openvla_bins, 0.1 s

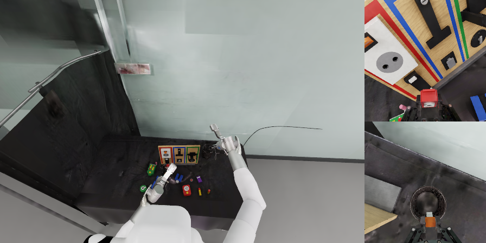R 215 184 1214, -22 21 95, 92 -26 28, 17. L -106 323 1175, 18 -34 92, 82 56 5, 28. Camera 1186, 1 -68 -74

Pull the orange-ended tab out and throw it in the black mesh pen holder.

128 128 128 128 128 128 2 127 127 133 130 131 98 51
